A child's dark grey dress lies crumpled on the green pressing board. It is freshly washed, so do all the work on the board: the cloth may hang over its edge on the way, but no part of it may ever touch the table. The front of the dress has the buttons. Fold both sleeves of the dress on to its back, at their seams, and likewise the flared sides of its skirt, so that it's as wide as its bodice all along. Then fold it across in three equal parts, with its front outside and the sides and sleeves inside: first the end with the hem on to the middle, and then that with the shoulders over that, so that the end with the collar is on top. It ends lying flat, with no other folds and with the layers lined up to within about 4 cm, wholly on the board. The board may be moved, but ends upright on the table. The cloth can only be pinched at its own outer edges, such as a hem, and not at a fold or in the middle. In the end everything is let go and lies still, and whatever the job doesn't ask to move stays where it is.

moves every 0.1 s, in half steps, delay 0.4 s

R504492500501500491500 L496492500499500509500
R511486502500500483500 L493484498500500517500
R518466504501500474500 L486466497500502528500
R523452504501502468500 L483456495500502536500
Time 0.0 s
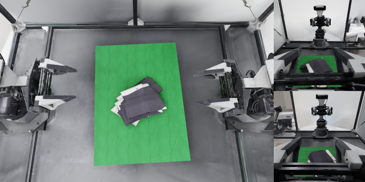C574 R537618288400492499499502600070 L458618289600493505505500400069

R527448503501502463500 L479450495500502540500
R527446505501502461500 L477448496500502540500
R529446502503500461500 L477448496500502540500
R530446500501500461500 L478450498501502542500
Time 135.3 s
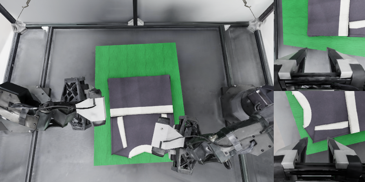C574 R525657254473596509521496598042 L463649289536582545510544411041

R474538475495502504500 L489510504484506491500
R480526480496500506500 L493510505487506494500
R486506486496500506500 L498510501491504499500
R492504490496500506500 L496510501489504498500
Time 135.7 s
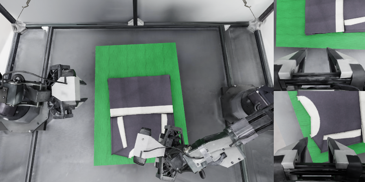C574 R518667248478597510522495597042 L456646292550582528509527404041

R497504492 L492510503487506494500
R502510495 L492508507484506491500
R507506495 L498508505488504496500
R505504496 L499510503488502496500
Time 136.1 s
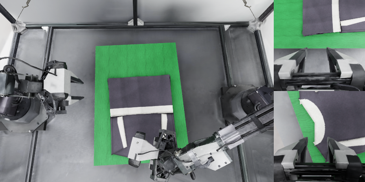C574 R515674246477597509522496597042 L454645292555581520507519402041

R506504498 L498508501488504496500
R506506498 L495508504485506493500
R507506495 L496508506485504495500
R505504496 L498508505485502495500
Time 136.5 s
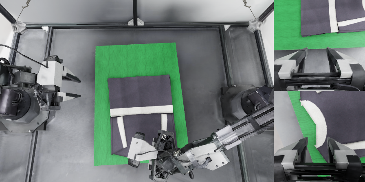C574 R514677246476597508522497597042 L452644293561579513504513401041

R505498496 L503510501489502498500
R506494498 L505510502494500500500
R505490496 L507512502
R505490496 L506512500
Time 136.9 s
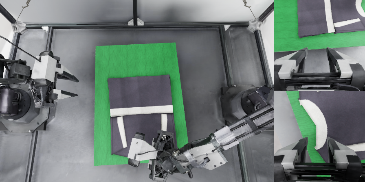C574 R514680246476597508522497597042 L450643293566575504501505400041

R506490498 L506514500
R506488498 L509514501
R506490498 L507512502
R503488497 L504508500
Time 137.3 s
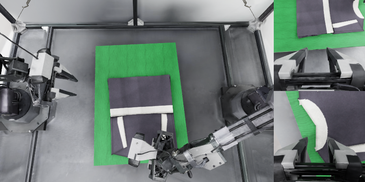C574 R514680246476597508522497597042 L449642294567575503501504400041

R501488497 L503504501
R501492497
R501496497
hold
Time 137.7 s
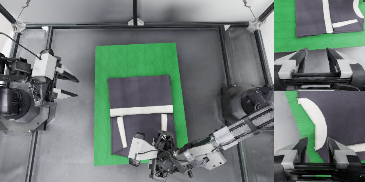C574 R514680246476597508523497597042 L450644293566575502501503400041

hold
hold
hold
R500504500
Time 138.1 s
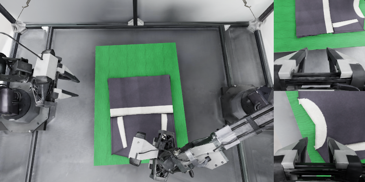C574 R514679246476597508523498597042 L450644293565576502501503400041

R499512503
R499512503
R499508503
R499506503
R499506503
R500508504
R500506504
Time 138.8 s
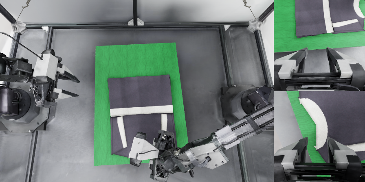C574 R514680245475597507522499597042 L450644293565576502501502400041

R500506504
R499506503
R499504503
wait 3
R500502500502500499460
R498500501500500500460
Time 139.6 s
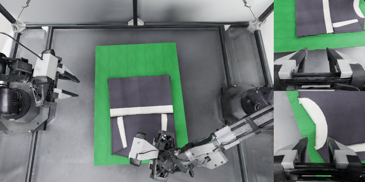C574 R514680245475597507522498597042 L450644293565576502501502400041

R499500498500500500473
R499498498500500500490
R497498499500500500490
R497498499500500500490
hold
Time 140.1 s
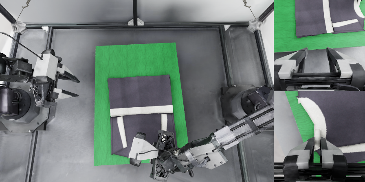C574 R514681246476597508522498597011 L450644293565576502501502400041

hold
hold
hold
hold
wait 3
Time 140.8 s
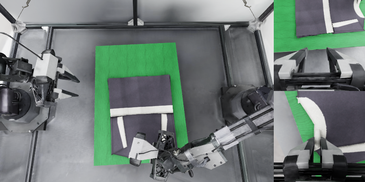C574 R515681246476597508522497597011 L450644293565576502501502400041

hold
R501478502499500496490
R500458504497500491490
R497426514493498486490
R495400521490498484490
R492386535486496484490
R493386545482494485490
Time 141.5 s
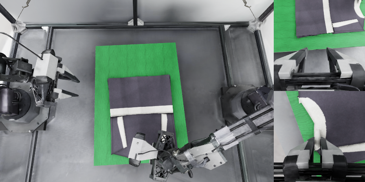C574 R514679245478597508522497597011 L450644293565576502501502400041

R492394560474494488490
R493402569469494490490
R491410580465494492490
R492420584461494493490
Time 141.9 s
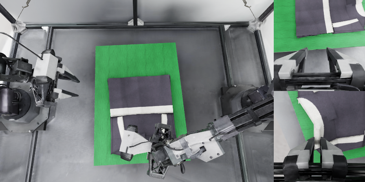C574 R514665250489599502519500598011 L450644293565576502501502400041

R494436583464494494490
R494448577467494497490
R496462559474494499490
R494480560473494497490
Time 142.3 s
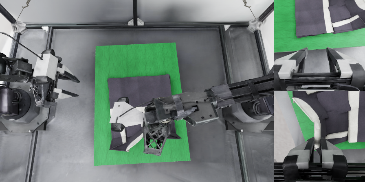C574 R512652262498599485515516598011 L450644293565576502501502400041

R493490567473492497490
R494496564475494496490
R493498569476494498490
R493502569474492499490
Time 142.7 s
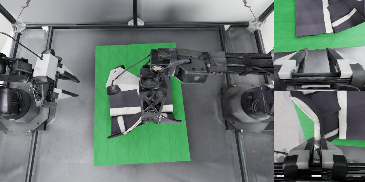C574 R511644276501594467513532594011 L450644293565576502501502400041

R494504560477492500490
R494514564477494500490
R493522562475492501490
R495524555477494500490
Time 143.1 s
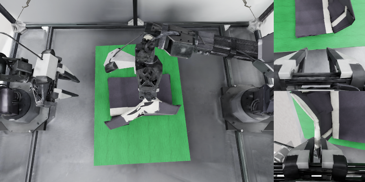C574 R510644288505589454510545589011 L450644293565576502501503400041

R495530555477494502490
R494538553475492503490
R495536544478492504490
R496544542478492504490
